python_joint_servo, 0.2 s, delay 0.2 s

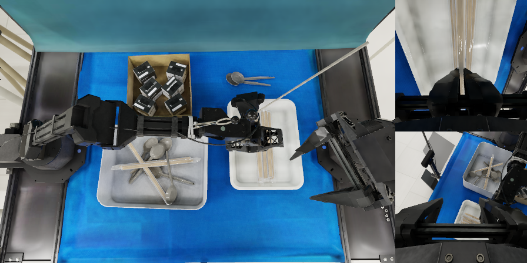R joints 20 -37 21 2 60 -2, -114 -186 373, -27 68 -69, 93 38 1, 70. L joints 0 48 -38 2 58 -91, 3 -171 81, 3 -38 -92, 0 -92 38, 6. Camera -157 6 832, 26 1 -96, 0 -100 -1
right.servo_j([0.353, -0.650, 0.364, 0.036, 1.050, -0.038])
right.gripper.move(0.070)
left.servo_j([-0.004, 0.830, -0.670, 0.040, 1.020, -1.597])
left.gripper.move(0.006)

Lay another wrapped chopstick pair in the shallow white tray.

left.servo_j([0.008, 0.913, -0.703, 0.039, 0.966, -1.591])
left.gripper.move(0.026)
